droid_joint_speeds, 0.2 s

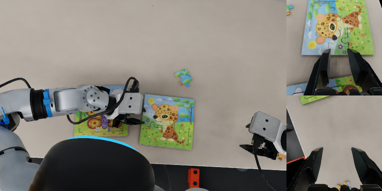R joints -61 -103 96 16 53 -26 62, 195 -295 47, 14 51 -85, 96 -29 -1, 51. L joints -61 54 -72 -21 -52 30 -21, 215 -18 27, 1 -74 -67, -100 -3 1, 29. Camera 64 -44 672, 31 4 -95, 14 -99 0

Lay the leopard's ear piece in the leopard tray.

[0.09, 0.03, 0.07, 0.49, 0.12, -0.14, 0.17, 0.37, 0.00, 0.00, 0.00, 0.00, 0.00, 0.00, 0.00, 0.63]
